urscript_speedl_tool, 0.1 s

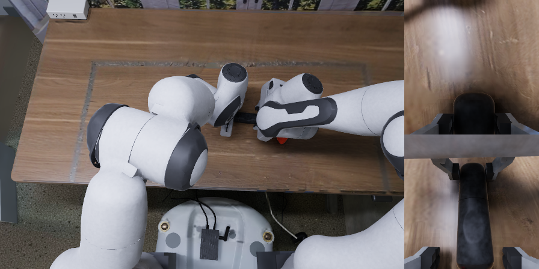R 191 1035 448, -39 92 4, 14 1 99, 60. L 86 1045 464, 0 100 0, 12 0 99, 38. Camera 1065, 0 94 35, 100 0 0

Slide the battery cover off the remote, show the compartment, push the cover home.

speedl(in_tool([-0.001, -0.001, 0.011, 0.03, -0.01, 0.00]), a=5) # right
rq_move(58) # right
speedl(in_tool([0.000, 0.000, 0.000, 0.00, 0.00, 0.00]), a=5) # left
rq_move(148) # left
